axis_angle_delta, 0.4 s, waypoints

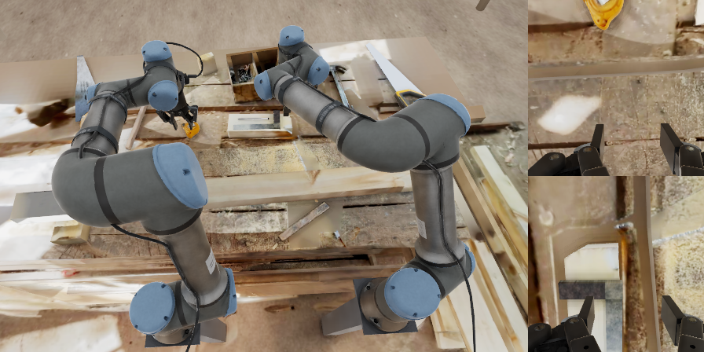R 702 -70 145, 0 0 -100, -100 4 0, 60. L 604 310 179, -1 0 -100, -5 -100 0, 50. Camera -110 44 996, 51 -1 -86, -5 -100 -1

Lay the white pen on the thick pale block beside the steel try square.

right position: -0.3 -0.9 0.4; rotation: 0.50 -0.84 -0.23 0.1; gripper: 6.0
left position: 0.0 0.0 0.0; gripper: 5.0
